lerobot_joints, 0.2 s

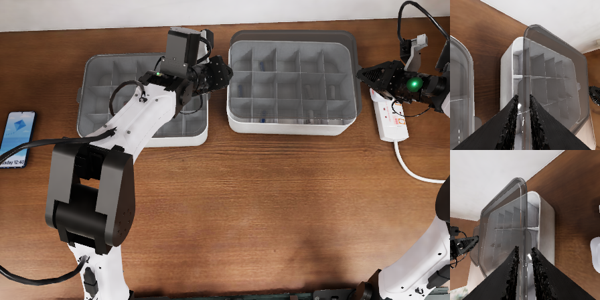R joints -22 119 85 -24 -51 9, 495 -309 119, 60 59 -54, 1 -68 -73, 16. L joints -19 122 90 -12 22 -33, 519 12 117, 52 -56 -64, -11 -79 60, 18. Camera 66 24 793, 36 0 -93, -4 -100 -1
{"right_j1.pos": -22.3, "right_j2.pos": 118.5, "right_j3.pos": 84.5, "right_j4.pos": -24.1, "right_j5.pos": -50.7, "right_j6.pos": 9.1, "right_grip.pos": 17, "left_j1.pos": -18.8, "left_j2.pos": 122.0, "left_j3.pos": 90.2, "left_j4.pos": -11.7, "left_j5.pos": 21.6, "left_j6.pos": -32.6, "left_grip.pos": 19}

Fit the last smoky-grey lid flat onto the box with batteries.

{"right_j1.pos": -21.9, "right_j2.pos": 119.2, "right_j3.pos": 84.0, "right_j4.pos": -23.1, "right_j5.pos": -50.3, "right_j6.pos": 9.8, "right_grip.pos": 15, "left_j1.pos": -18.2, "left_j2.pos": 122.3, "left_j3.pos": 89.9, "left_j4.pos": -10.3, "left_j5.pos": 23.1, "left_j6.pos": -33.3, "left_grip.pos": 17}
